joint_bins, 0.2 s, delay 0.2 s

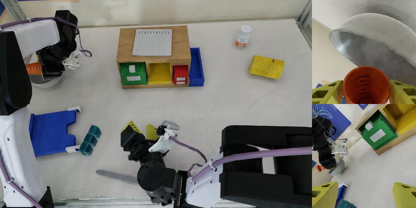R joints 79 122 43 70 61 53, 225 82 96, 95 32 -7, 18 -69 -70, 58. L joints -1 128 99 -48 -47 67, 468 424 83, 15 73 -66, -83 -27 -49, 46. Camera -41 14 619, 54 4 -84, -1 -100 -5

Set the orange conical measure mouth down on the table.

128 128 128 128 128 128 160 122 120 123 123 139 109 1
